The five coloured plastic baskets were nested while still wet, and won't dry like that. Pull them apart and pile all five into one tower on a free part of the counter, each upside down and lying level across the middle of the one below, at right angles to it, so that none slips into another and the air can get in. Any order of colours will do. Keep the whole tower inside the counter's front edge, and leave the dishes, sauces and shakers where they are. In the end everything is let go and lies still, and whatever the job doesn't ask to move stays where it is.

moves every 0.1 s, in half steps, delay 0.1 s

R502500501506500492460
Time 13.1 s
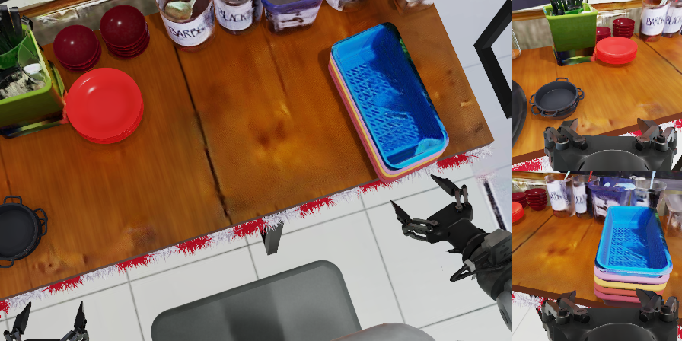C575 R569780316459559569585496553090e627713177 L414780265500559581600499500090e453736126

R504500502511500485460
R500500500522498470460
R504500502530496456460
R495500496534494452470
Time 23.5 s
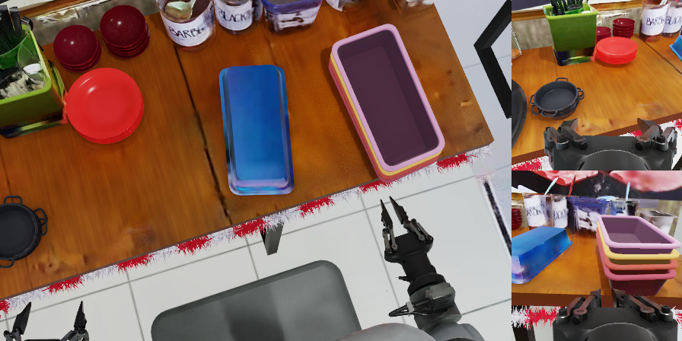C575 R563797315475534591593483532019e625723179 L414780265500559581600499500090e453736126

R589484522532472422500
R589484526532470422500
R586480534534466423500
R584478537536464424500
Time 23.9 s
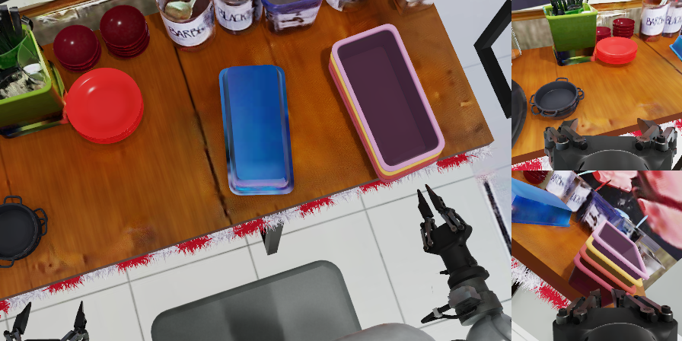C575 R580794320473526592560429538019e632716184 L414780265500559581600499500090e453736126

R577476549542460429500e533498549
R571476558546454435500e534512566
R558472576550446450500
R539470589550438461500
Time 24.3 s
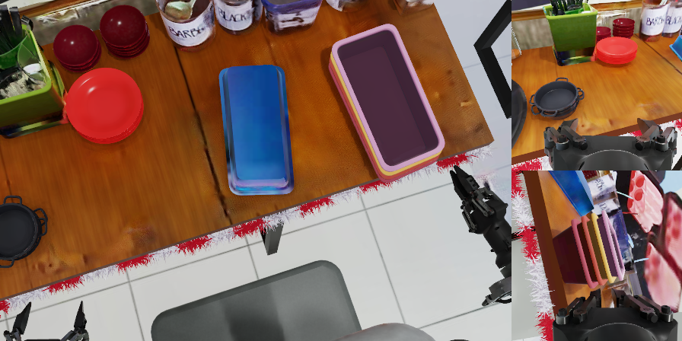C575 R594790328453514587508402520019e639716197 L414780265500559581600499500090e453736126

R512474597537436486500
R485476594520436504500e528518733
R482484571508458506500e514496677
R486490546500478500500
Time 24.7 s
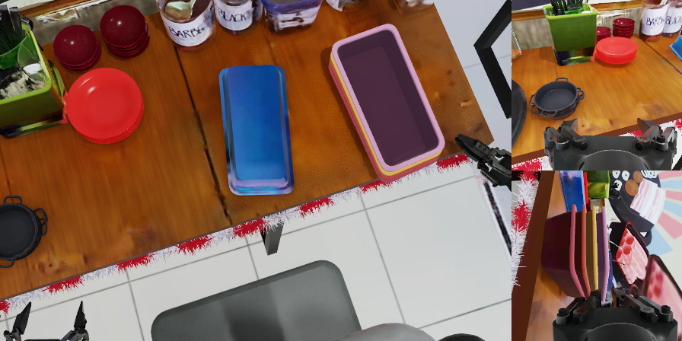C575 R594785343421499562500400498019e645723230 L414780265500559581600499500090e453736126

R489498515497490501500
R498496505
hold
hold
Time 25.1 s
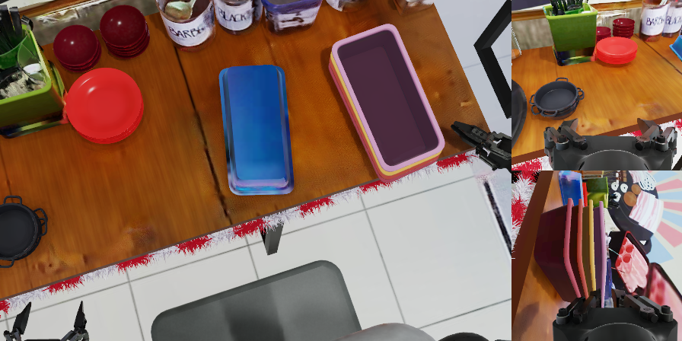C575 R593785347417499556500400498019e645722240 L414780265500559581600499500090e453736126

hold
R482498492500494500500
R464496486500488500500
R460494487502486501500
R465494489502488501500
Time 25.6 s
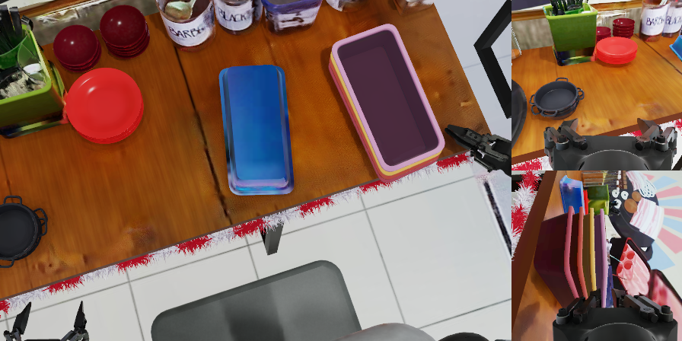C575 R589785345414499552500400498019e645722241 L414780265500559581600499500090e453736126

R476498494500492500500
R483498495500494500500
R490496498500496500481
R495496498499498502481
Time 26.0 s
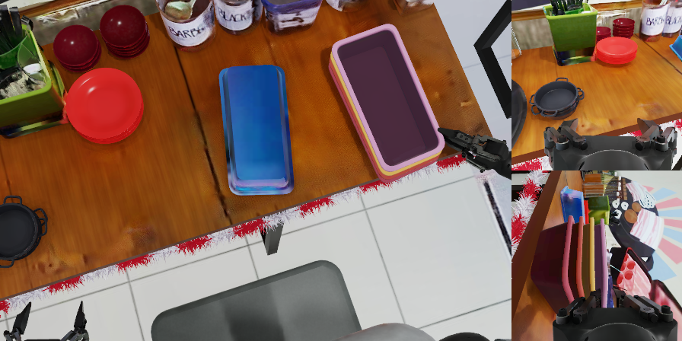C575 R585785343412500547500400498015e645723243 L414780265500559581600499500090e453736126

R498496499502498501490
R498498499502500501495
R501486503500500500495
R499476502500500500495
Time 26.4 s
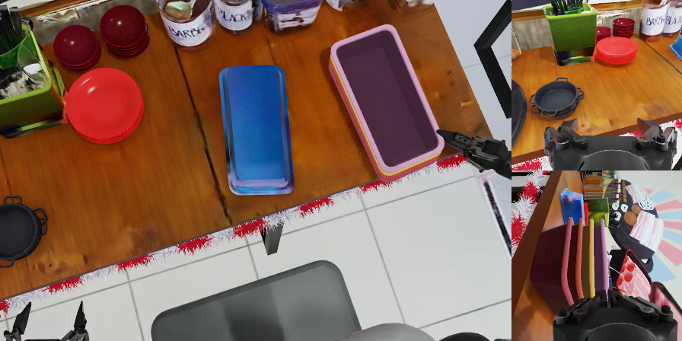C575 R584784343411499546500400498006e645721243 L414780265500559581600499500090e453736126

R500444500
R499418497
R463412490504522506495e525390478
R428420484507546514495e515440406
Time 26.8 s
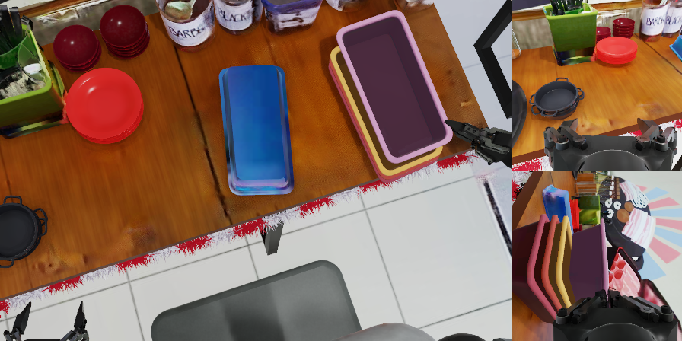C575 R584771345414497550501400495006e648712240 L414780265500559581600499500090e453736126

R398440459492552529495
R398436455483550543495
R401442467475538552495
R397446470468526562495
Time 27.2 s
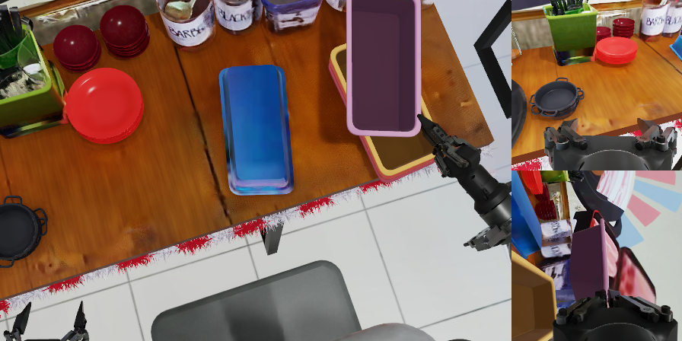C575 R567759342439487578520402499006e648709223 L414780265500559581600499500090e453736126

R402456479465514570495
R406464480462506575495
R419478486461498579495
R424484488462494582495
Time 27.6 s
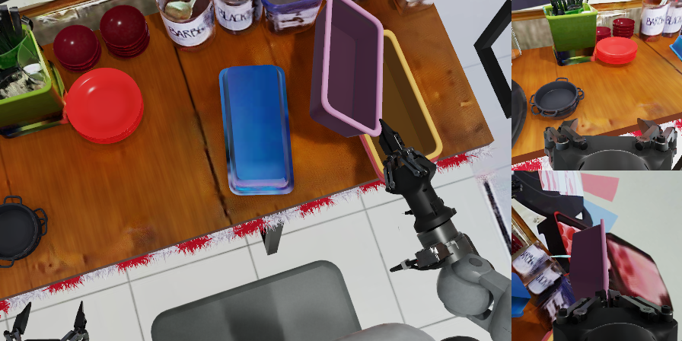C575 R548752338456485588565427520006e645720218 L414780265500559581600499500090e453736126

R437496494460490581495e462574472
R440502493460484581495e462566468
R455512498456484579495
R459520499454480578495
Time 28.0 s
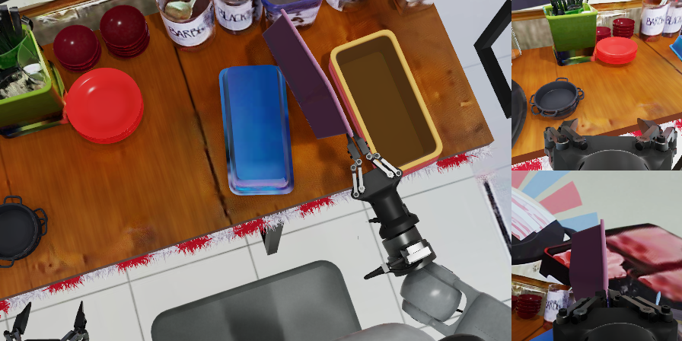C575 R535753336456488589589486543006e639733215 L414780265500559581600499500090e453736126

R459528499454476574495e482528496
R462540503454476569495e478532486
R480546511450480570495
R480554511449476567495
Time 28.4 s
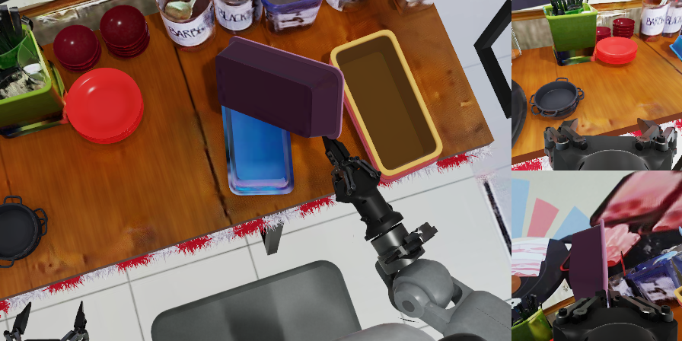C575 R528759336446493584570551549006e636738215 L414780265500559581600499500090e453736126

R481566509446472563495e476532489
R486574511446472559495e462548477
R504576521445478555495
R505586524446476548495
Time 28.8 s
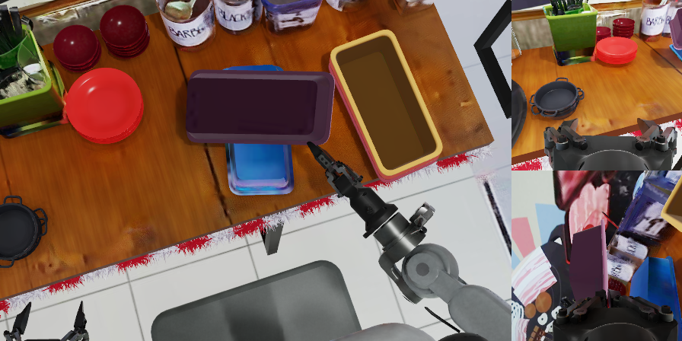C575 R524774337431498572526592528006e632743216 L414780265500559581600499500090e453736126

R506572520459480532495e468544512
R505558518472486518495e460548497
R508532517486496511495
R507520514495500507495
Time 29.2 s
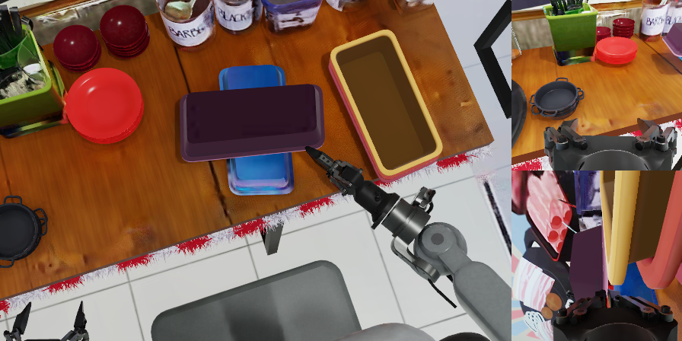C575 R524788339422501562503600502006e627750219 L414780265500559581600499500090e453736126

R502506505e481518489
Re484514486
R501498503
hold
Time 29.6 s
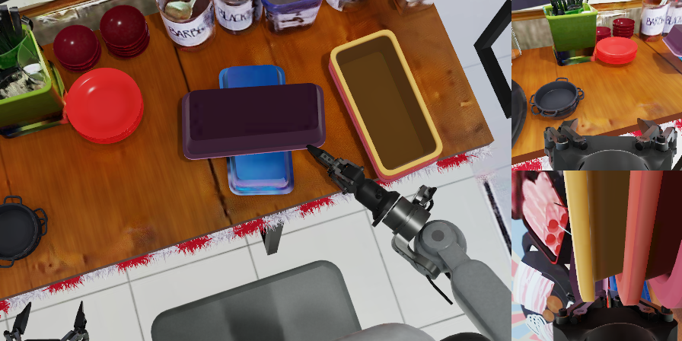C575 R525790341422500562501600501006e625753218 L414780265500559581600499500090e453736126

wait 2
R503510503
R506520507
R502518505
R499512502e479518488
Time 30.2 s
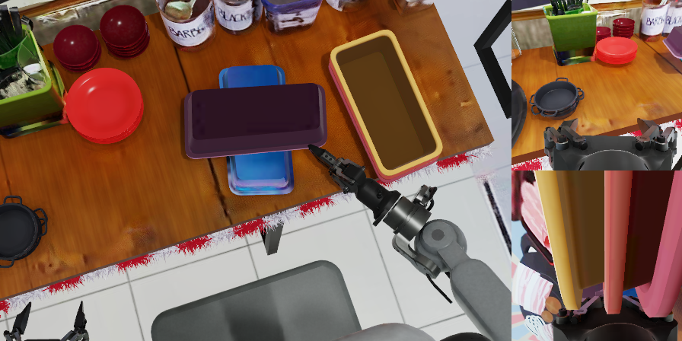C575 R526792341422500562501600501006e624754218 L414780265500559581600499500090e453736126

R498504499500498500514e479516484
R503500503500500500513
R501500503500500500510
hold
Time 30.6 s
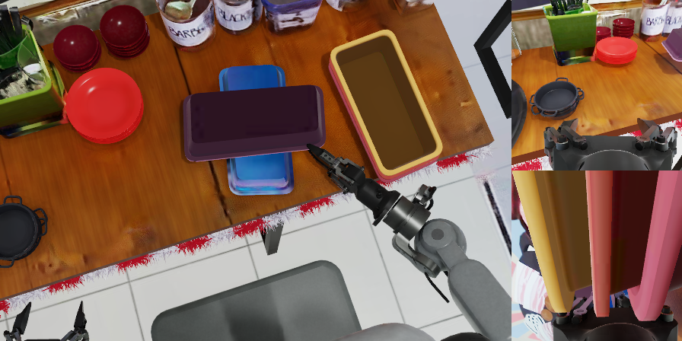C575 R526793341421500561501600501017e621756217 L414780265500559581600499500090e453736126

R510502493
R517502486
R533492469506508487500e515472452
R545478457513514475500
